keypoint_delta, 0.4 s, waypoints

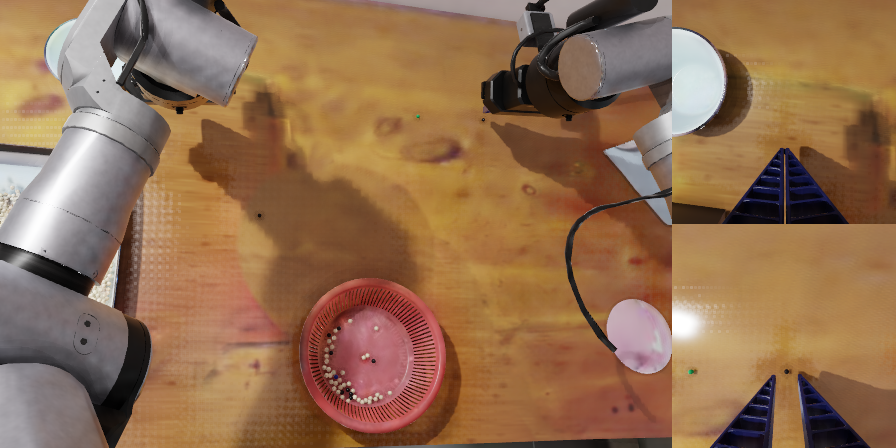R 383 658 436, -3 91 40, 100 0 8, 23. L -74 639 392, -6 90 42, 99 1 12, 4. Camera 699, 19 93 33, 98 -20 0

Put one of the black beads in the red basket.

R500500500496500499505500500 L576475397516504487525504497
